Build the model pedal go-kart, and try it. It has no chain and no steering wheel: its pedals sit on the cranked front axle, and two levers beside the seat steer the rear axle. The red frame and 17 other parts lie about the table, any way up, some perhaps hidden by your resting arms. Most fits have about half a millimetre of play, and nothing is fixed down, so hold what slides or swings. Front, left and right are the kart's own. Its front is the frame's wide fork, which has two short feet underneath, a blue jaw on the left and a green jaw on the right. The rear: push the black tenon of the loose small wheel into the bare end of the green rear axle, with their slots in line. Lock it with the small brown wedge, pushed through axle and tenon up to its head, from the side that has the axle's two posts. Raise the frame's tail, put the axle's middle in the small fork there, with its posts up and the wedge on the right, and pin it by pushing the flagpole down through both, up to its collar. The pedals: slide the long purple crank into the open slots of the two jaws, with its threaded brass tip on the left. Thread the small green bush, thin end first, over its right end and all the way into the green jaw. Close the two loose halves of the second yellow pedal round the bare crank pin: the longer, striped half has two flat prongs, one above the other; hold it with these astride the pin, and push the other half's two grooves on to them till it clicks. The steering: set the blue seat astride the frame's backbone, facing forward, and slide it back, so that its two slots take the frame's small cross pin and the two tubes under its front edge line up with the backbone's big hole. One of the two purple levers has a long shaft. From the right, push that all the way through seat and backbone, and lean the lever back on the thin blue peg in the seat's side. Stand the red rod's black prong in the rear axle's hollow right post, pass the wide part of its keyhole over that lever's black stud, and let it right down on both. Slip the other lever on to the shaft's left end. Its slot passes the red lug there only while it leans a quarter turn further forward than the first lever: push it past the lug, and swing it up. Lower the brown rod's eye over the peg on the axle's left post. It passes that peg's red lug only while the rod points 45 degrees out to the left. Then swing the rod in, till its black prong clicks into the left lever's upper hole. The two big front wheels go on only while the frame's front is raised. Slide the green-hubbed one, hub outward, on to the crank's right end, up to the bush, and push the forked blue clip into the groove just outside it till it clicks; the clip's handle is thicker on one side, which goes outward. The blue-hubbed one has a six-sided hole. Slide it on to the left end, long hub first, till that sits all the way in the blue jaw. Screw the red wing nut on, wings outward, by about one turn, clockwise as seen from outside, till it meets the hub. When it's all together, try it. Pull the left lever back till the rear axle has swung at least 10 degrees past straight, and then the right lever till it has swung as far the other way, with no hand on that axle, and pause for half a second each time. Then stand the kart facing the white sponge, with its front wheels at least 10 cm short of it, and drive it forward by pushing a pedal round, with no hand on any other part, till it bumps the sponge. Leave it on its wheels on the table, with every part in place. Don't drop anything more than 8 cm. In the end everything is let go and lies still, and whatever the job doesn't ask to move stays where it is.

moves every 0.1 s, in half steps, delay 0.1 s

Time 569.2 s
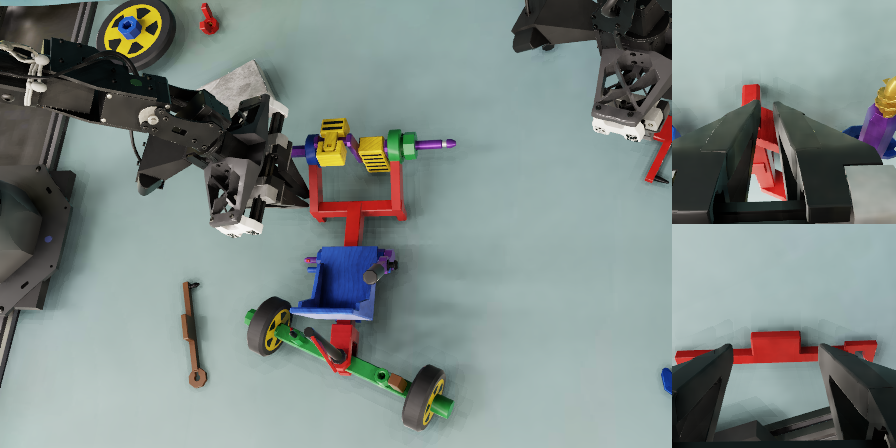C563 R542671343518598491553498585046 L447669331539592489517505598006

R506512496498498496500
R508512495497496494500
R508512495497496494500
R506512496496496496500
R508512495496498496500
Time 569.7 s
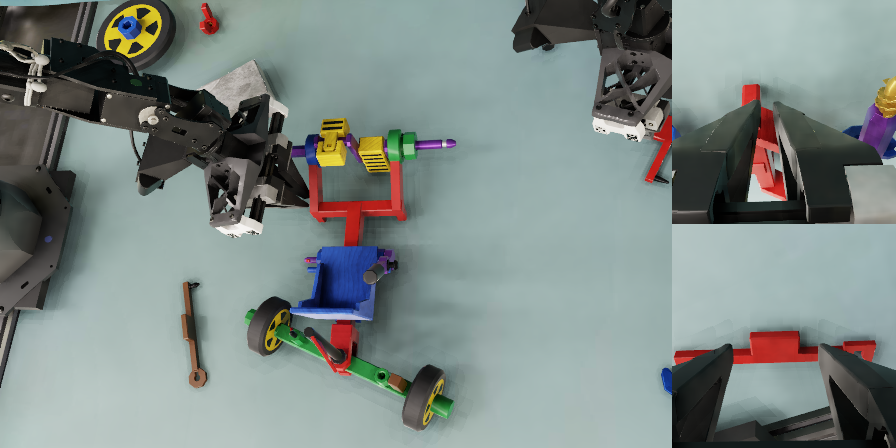C563 R543671343518598491553498585046 L447669331539592489517505598006

R507512493496498496500
R508512495497496494500
R506510496497496494500
R506508496497496494500
